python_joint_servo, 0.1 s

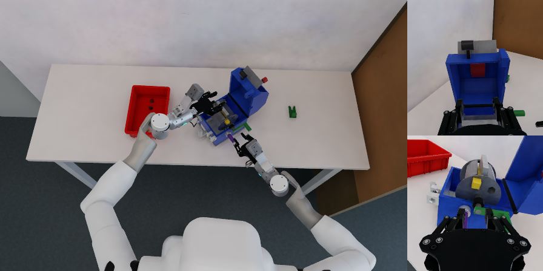R joints 22 47 -50 -104 32 11 -8, 517 -89 140, 81 52 -27, 58 -77 26, 29. L joints -51 31 50 -78 -50 18 -19, 622 5 261, 60 -77 -24, -79 -62 1, 46. Camera 30 42 1267, 40 1 -92, 5 -100 1
right.servo_j([0.386, 0.813, -0.866, -1.819, 0.551, 0.200, -0.146])
right.gripper.move(0.029)
left.servo_j([-0.893, 0.535, 0.871, -1.356, -0.875, 0.322, -0.335])
left.gripper.move(0.046)

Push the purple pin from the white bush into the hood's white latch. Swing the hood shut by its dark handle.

right.servo_j([0.314, 0.827, -0.922, -1.777, 0.390, 0.031, -0.217])
right.gripper.move(0.030)
left.servo_j([-1.070, 0.390, 0.896, -1.149, -0.856, 0.380, -0.394])
